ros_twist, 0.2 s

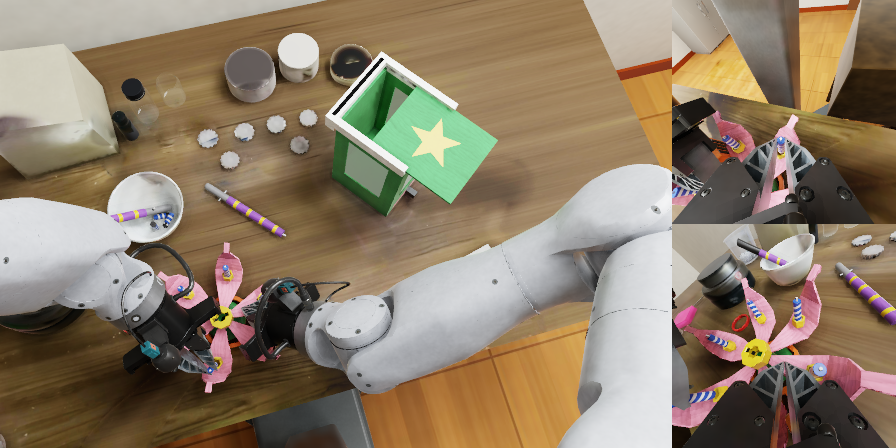R 270 37 44, 43 57 -70, 48 -80 -36, 0. L 204 104 71, -56 -32 -76, -31 94 -16, 8. Camera 142 -34 870, 26 -11 -96, -27 -96 4

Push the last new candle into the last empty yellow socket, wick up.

right_twist: {linear: {x: 0.000, y: 0.000, z: 0.000}, angular: {x: 0.00, y: 0.00, z: 0.00}}
right_gripper: {position: 0.000}
left_twist: {linear: {x: 0.006, y: -0.002, z: -0.021}, angular: {x: 0.00, y: 0.00, z: 0.00}}
left_gripper: {position: 0.000}
